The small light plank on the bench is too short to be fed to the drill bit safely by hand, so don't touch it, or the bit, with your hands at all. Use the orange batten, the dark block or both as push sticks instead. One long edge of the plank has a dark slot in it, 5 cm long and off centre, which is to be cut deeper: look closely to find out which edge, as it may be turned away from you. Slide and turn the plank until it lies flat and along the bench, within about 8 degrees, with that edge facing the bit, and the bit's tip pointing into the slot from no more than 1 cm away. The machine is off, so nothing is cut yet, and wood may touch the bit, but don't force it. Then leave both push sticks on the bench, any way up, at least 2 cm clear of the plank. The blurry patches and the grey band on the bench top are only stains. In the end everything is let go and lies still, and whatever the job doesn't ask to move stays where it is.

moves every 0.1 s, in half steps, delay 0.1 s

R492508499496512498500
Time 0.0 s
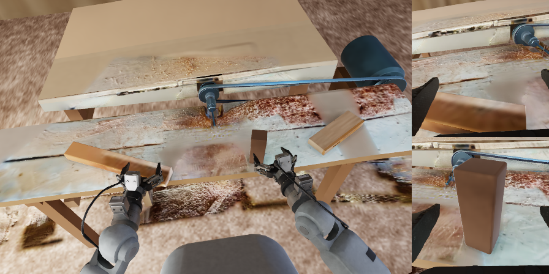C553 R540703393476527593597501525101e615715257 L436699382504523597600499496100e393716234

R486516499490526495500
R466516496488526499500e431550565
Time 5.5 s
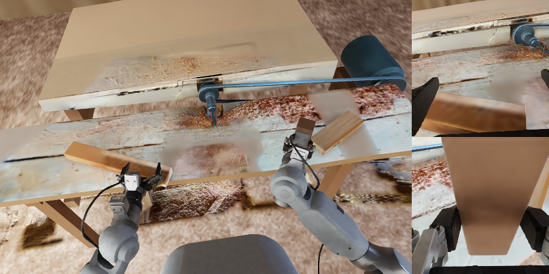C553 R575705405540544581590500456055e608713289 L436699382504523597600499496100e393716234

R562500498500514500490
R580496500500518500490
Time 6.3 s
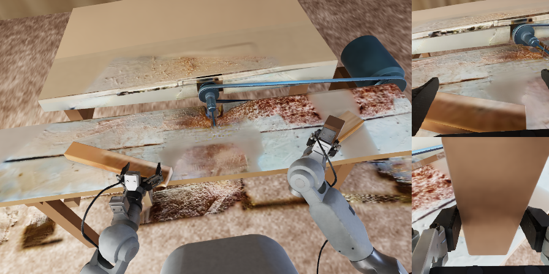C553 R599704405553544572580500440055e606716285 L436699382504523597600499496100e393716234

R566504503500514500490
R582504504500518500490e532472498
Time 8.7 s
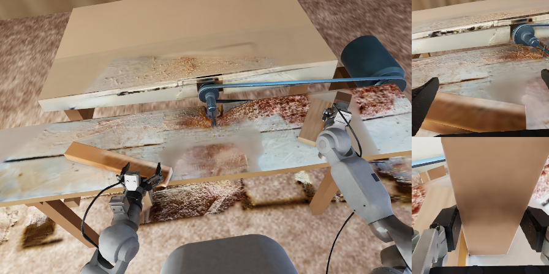C553 R618714445539544581590500457055e616698297 L436699382504523597600499496100e393716234

R449500539500470500490
R447500536500470500490e515466513
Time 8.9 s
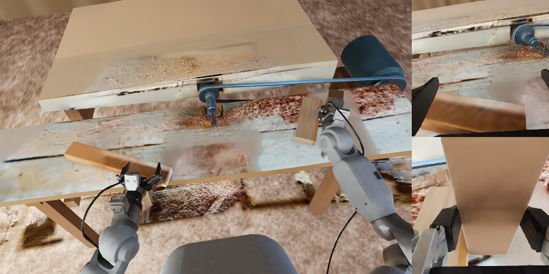C553 R612714449529544585595500467055e617696298 L436699382504523597600499496100e393716234

R442500532500470500490e515462513
R444496530500470500490
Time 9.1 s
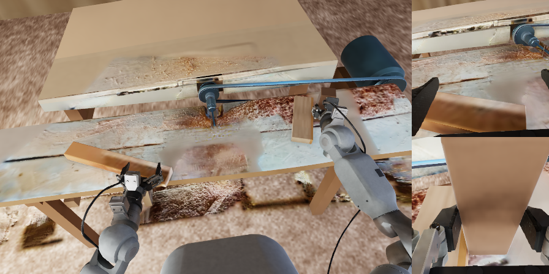C553 R606714453519544588598500478055e618693299 L436699382504523597600499496100e393716234

R438498526500470500490
R442498520500472500490
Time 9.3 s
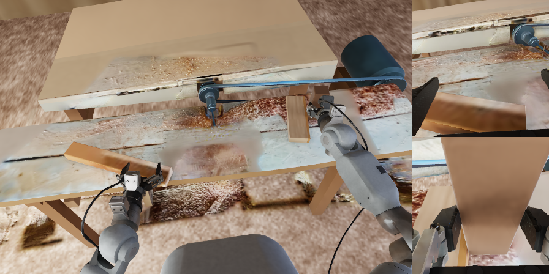C553 R599714456509544589599500490055e619691300 L436699382504523597600499496100e393716234

R465500512500482500490
R471500508500486500490
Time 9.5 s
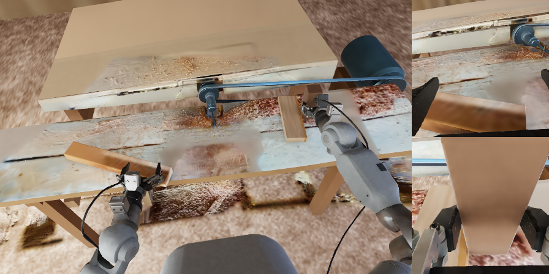C553 R594714457501544590600500499055e619689301 L436699382504523597600499496100e393716234

R467500508500486500490e505476510
R465498508500486500490e505474510
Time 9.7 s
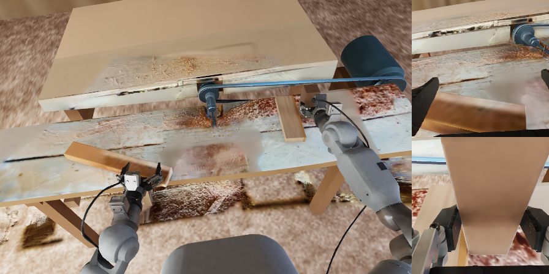C553 R591714458497544590600500504055e619688301 L436699382504523597600499496100e393716234

R474496506500488500490
R486496505500492500490
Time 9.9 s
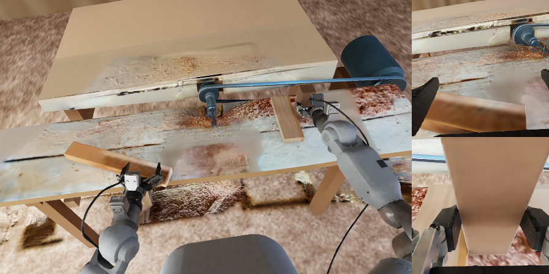C553 R588714458492544589600500509055e620686302 L436699382504523597600499496100e393716234

R490496505500494500490
R488498503500494502490
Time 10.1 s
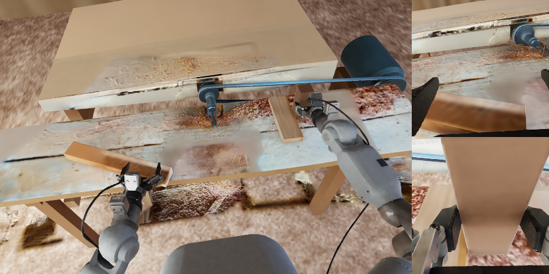C553 R586714459490544589599500511055e620685303 L436699382504523597600499496100e393716234

R484498503500494502490
R482498503500494500490
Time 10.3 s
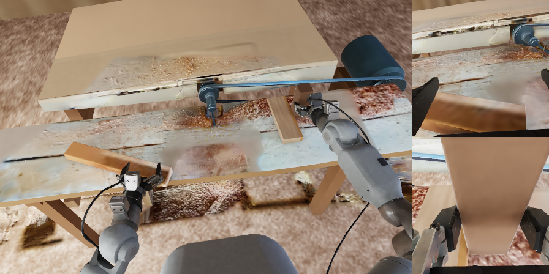C553 R585714459488544589599500513055e620685303 L436699382504523597600499496100e393716234

R482498503500492500490e504482506
R482498503500494502490e504482506
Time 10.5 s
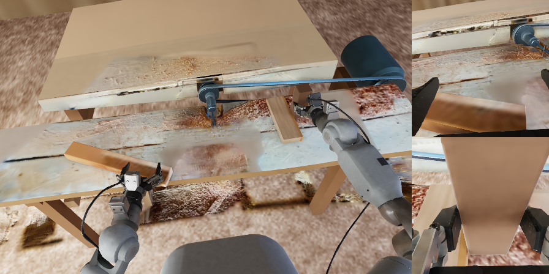C553 R584714459486544589599500516055e620684303 L436699382504523597600499496100e393716234

R492496501
R498496502
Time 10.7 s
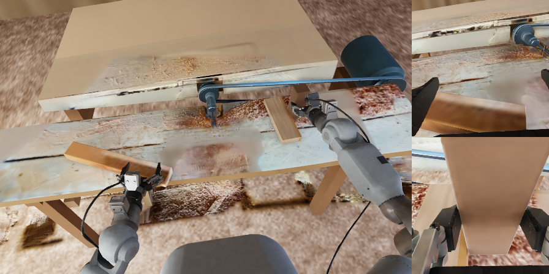C553 R582714459484545588598500517055e620683304 L436699382504523597600499496100e393716234

R498496502
R498496502
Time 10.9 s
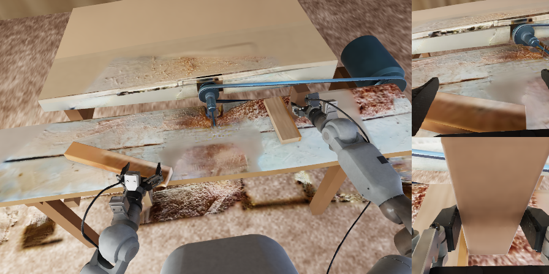C553 R582714459484545588598500517055e620683304 L436699382504523597600499496100e393716234

R498496502
R498496502
R498496502
R500496502
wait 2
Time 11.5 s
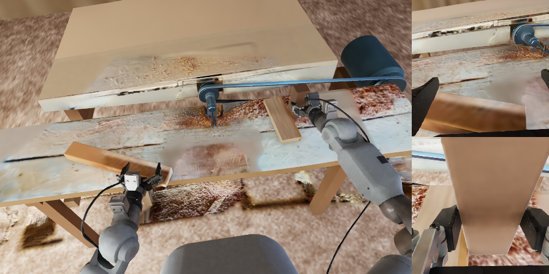C553 R582714459484544588598500517055e620683304 L436699382504523597600499496100e393716234

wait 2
R474500504500488500490
R447498508500476500490
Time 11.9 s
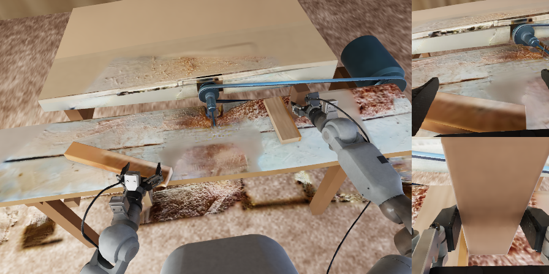C553 R581714459483544588598500519055e620682304 L436699382504523597600499496100e393716234

R433500505500472500490
R436502503500474500490
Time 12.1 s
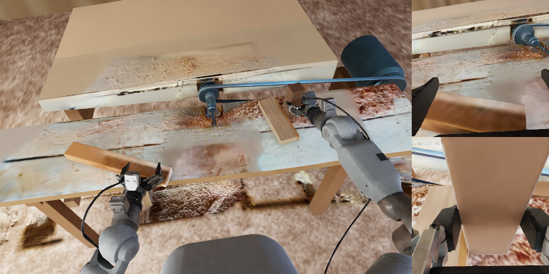C553 R575713460475544586596500528055e619682306 L436699382504523597600499496100e393716234

R438502498500474500490
R438502496500472500490
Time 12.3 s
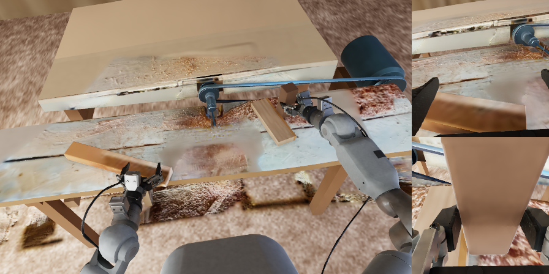C553 R569713460466544583593500537055e618681308 L436699382504523597600499496100e393716234

R438502492500472500490
R441502488500474500490
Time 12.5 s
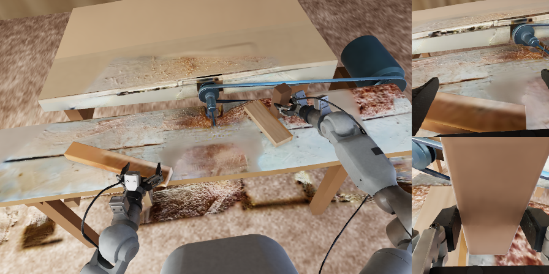C553 R562713459458544579588500547055e617680310 L436699382504523597600499496100e393716234

R439502482500474500490
R439504480498472500490
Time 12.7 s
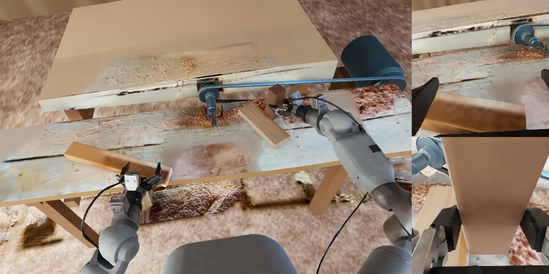C553 R556713458450544575583500555055e615680312 L436699382504523597600499496100e393716234

R442504476498472500490
R444502474500472500490
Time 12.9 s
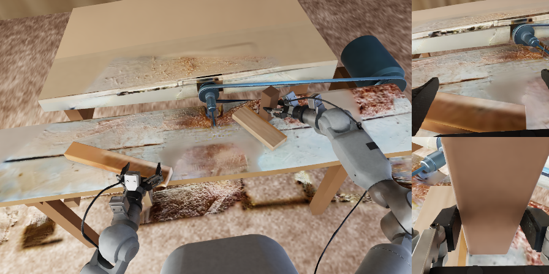C553 R550713455443544569577500564055e614679314 L436699382504523597600499496100e393716234

R446502468500472500490
R446502466500474500490
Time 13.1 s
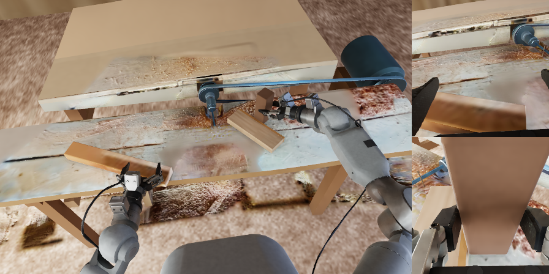C553 R544713452436544563570500571055e612678316 L436699382504523597600499496100e393716234

R451502462500474500490
R451502460498472500490
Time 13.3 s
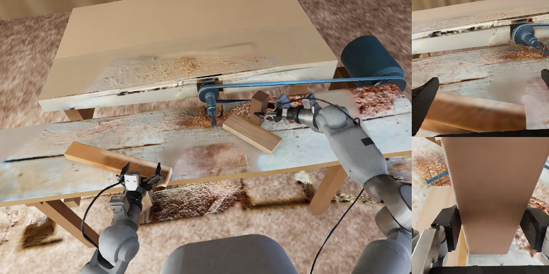C553 R539713448430543557563500578055e611678317 L436699382504523597600499496100e393716234

R453504459498474500490
R459502459500476500490
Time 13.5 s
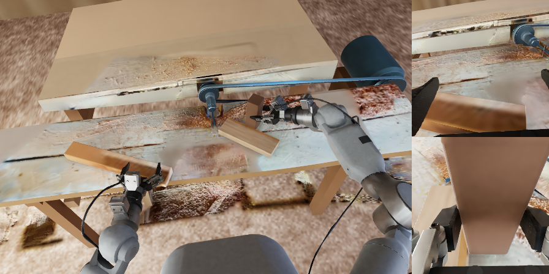C553 R534713444425544549555500584055e610677319 L436699382504523597600499496100e393716234

R474504472500484498490
R482504477498488498490
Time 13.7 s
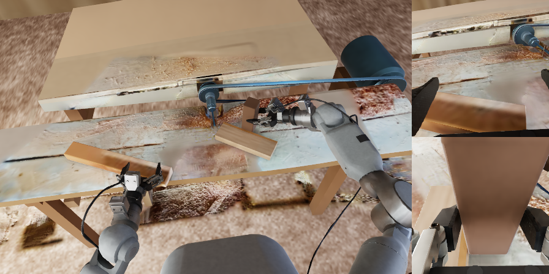C553 R530713440421544544548500588055e609677320 L436699382504523597600499496100e393716234

R482502475498488500490
R480502475500488500490
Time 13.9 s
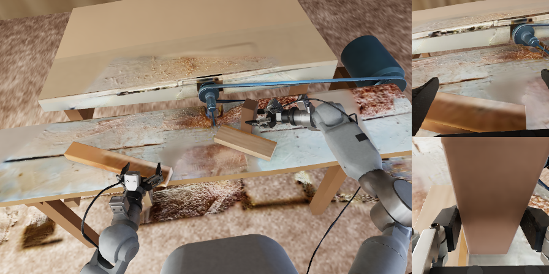C553 R529713438420544540545500589055e609676320 L436699382504523597600499496100e393716234

R483504479500490500490
R489504487498494500490
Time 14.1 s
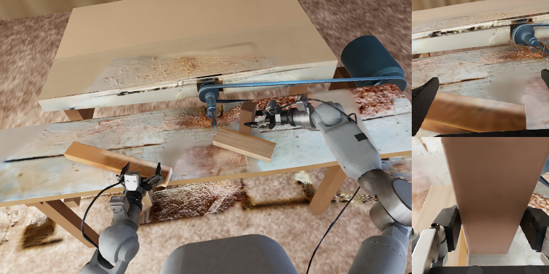C553 R527713436418544537541499591055e608676320 L436699382504523597600499496100e393716234

R491504489498494500490
R491502487500494500490
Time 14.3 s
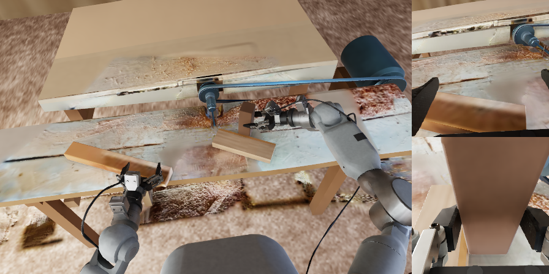C553 R526713435417544535539500592055e608676321 L436699382504523597600499496100e393716234

R491502485500494500490
R489504483498494500490
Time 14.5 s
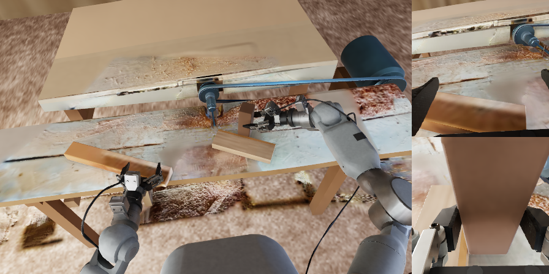C553 R525713434417544534538499593055e608676321 L436699382504523597600499496100e393716234

R489504483498494500490
R493502487
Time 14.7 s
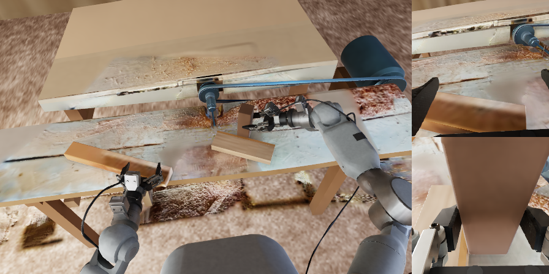C553 R525713433416544532536500593055e608676321 L436699382504523597600499496100e393716234

R494502494
R496502496
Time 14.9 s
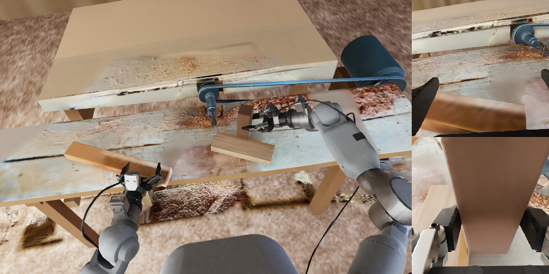C553 R524713432416544531535500594055e608676321 L436699382504523597600499496100e393716234

R498502496
R498502496
hold
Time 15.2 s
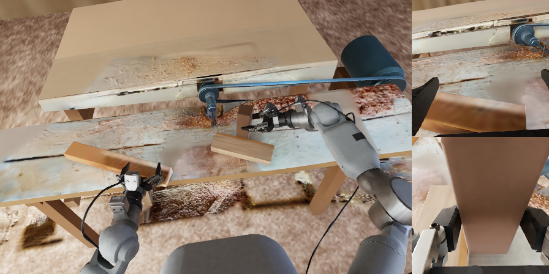C553 R524713432416544531535500594055e608676321 L436699382504523597600499496100e393716234

hold
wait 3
R524488506
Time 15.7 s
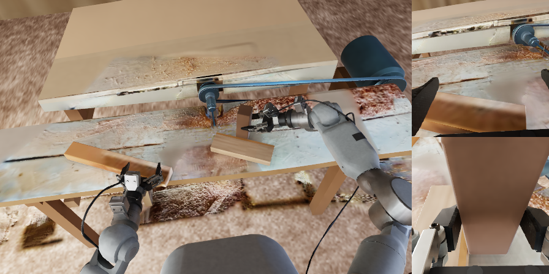C553 R523713431416544531534500594055e608676321 L436699382504523597600499496100e393716234

R547474513
R568468509
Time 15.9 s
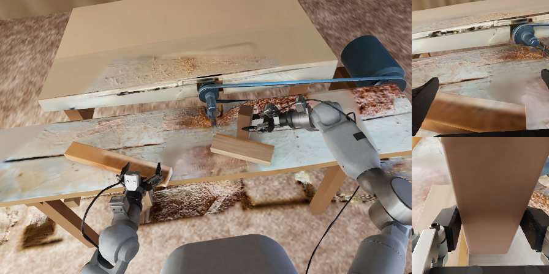C553 R525712431415544530533501594055e608675321 L436699382504523597600499496100e393716234

R575468495502500500490
R567474485
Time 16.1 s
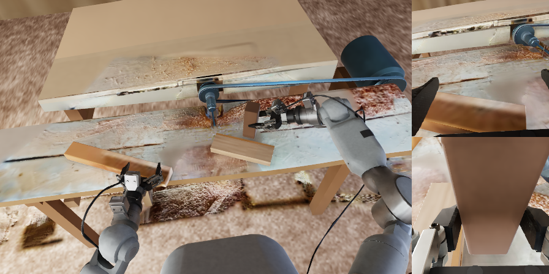C553 R532709431415544529533501594055e610673320 L436699382504523597600499496100e393716234

R562476478
R560480468
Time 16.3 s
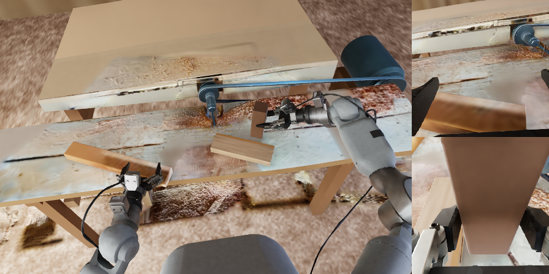C553 R539707429415544529533501594055e613672318 L436699382504523597600499496100e393716234

R561482460
R534490476
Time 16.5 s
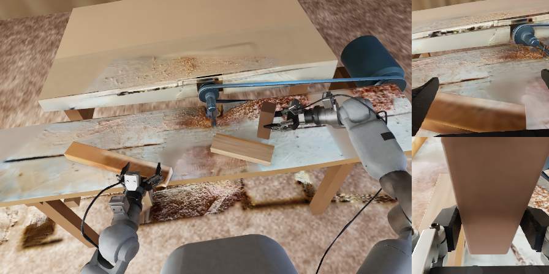C553 R545706425415544530533501594055e617671314 L436699382504523597600499496100e393716234

R530494472
R537496459
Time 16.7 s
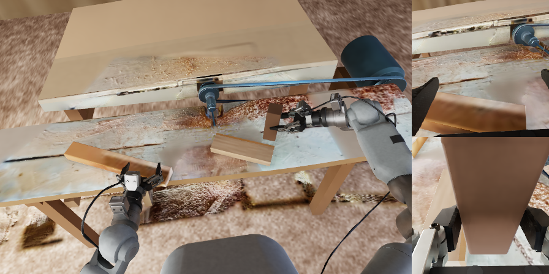C553 R549705423415544530533501594055e620670311 L436699382504523597600499496100e393716234

R558496450
R534496470
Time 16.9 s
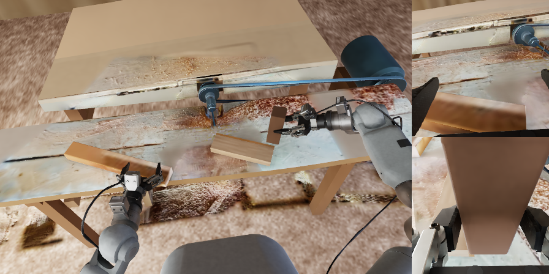C553 R554705418415544530533501594055e623670307 L436699382504523597600499496100e393716234

R524504468
R529512454
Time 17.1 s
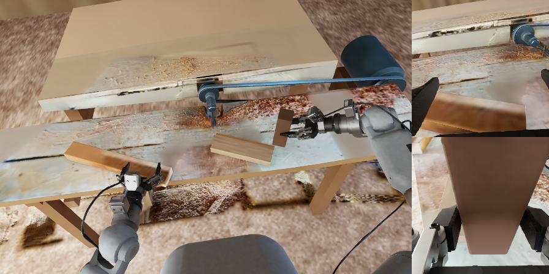C553 R557705415415544530533500594055e626669303 L436699382504523597600499496100e393716234

R544518447
R517532463
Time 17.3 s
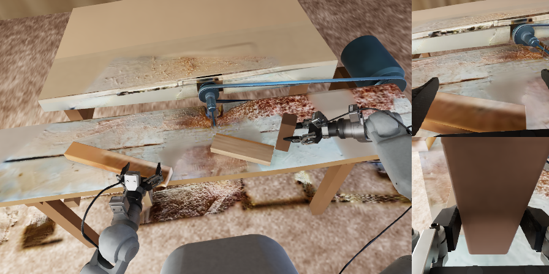C553 R561706410415544530533501594055e629669299 L436699382504523597600499496100e393716234

R488546477
R464538497500496500490
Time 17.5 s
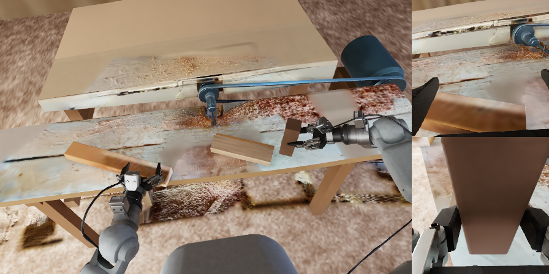C553 R562710406415544530534500594055e630669295 L436699382504523597600499496100e393716234

R455520515500492500490
R442502530502490500490
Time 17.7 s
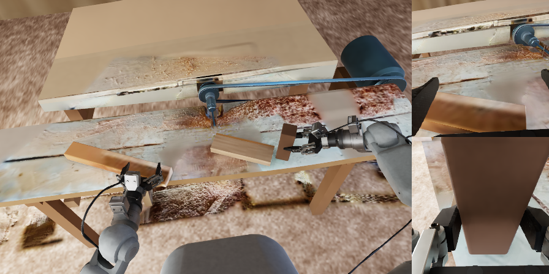C553 R558714406415545528532501595055e629670297 L436699382504523597600499496100e393716234

R442498532502490500490
R440496530500490502490
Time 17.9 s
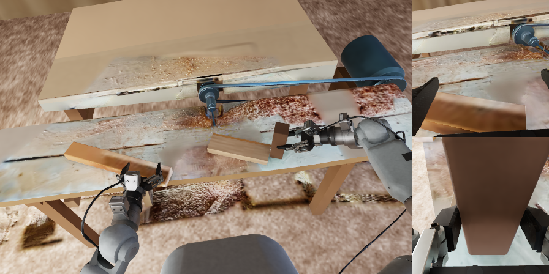C553 R552714409414545525528500596055e626672302 L436699382504523597600499496100e393716234

R440496528500490502490
R440496528500490500490
